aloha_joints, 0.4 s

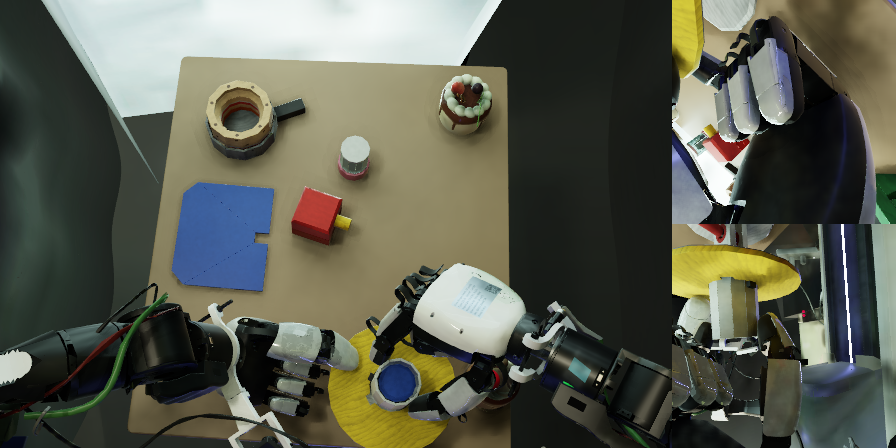R joints -45 -39 36 -24 33 -19, 262 -72 112, -58 74 -34, -78 -62 -3, 45, tips 43 108 67, 46 38 74, 22 75 5, 35 74 -9, 46 75 -28. L joints 33 -64 42 13 37 -88, 289 -25 67, 52 -85 -3, 5 7 -100, 3, tips 40 -87 67, 38 -56 70, 22 -73 14, 36 -74 -2, 50 -73 -16. Camera 174 10 870, 31 -1 -95, 5 -100 3
[0.571, -1.118, 0.741, 0.219, 0.652, -1.539, 0.03, 0.040, -0.087, 0.067, 0.038, -0.056, 0.070, 0.022, -0.073, 0.014, 0.036, -0.074, -0.002, 0.050, -0.073, -0.016, -0.785, -0.681, 0.630, -0.418, 0.576, -0.338, 0.48, 0.043, 0.108, 0.067, 0.046, 0.038, 0.074, 0.022, 0.075, 0.005, 0.035, 0.074, -0.009, 0.046, 0.075, -0.028]

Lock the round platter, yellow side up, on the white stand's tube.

[0.653, -1.087, 0.563, 0.561, 0.656, -2.070, 0.00, 0.040, -0.087, 0.067, 0.038, -0.057, 0.070, 0.022, -0.073, 0.014, 0.036, -0.074, -0.002, 0.050, -0.073, -0.016, -0.908, -0.611, 0.454, 0.197, 0.672, -0.841, 0.00, 0.043, 0.108, 0.067, 0.046, 0.038, 0.074, 0.022, 0.075, 0.005, 0.035, 0.074, -0.009, 0.046, 0.075, -0.028]
